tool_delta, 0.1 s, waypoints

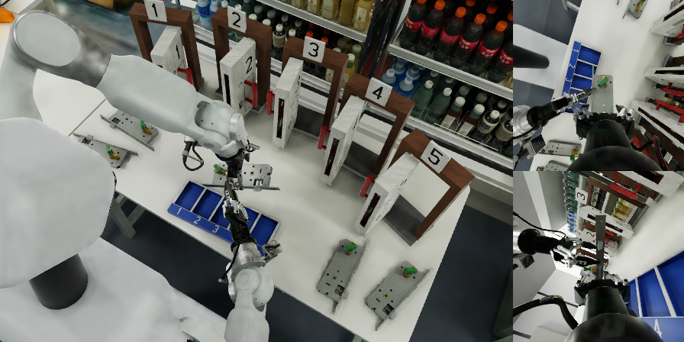R -81 1064 577, -25 0 97, 39 91 10, 20. L -34 1035 595, 19 97 15, 18 -19 97, 84. Camera 1179, 0 86 51, 100 0 0

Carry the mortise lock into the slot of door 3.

R501499500500500500480 L501499483499500500501
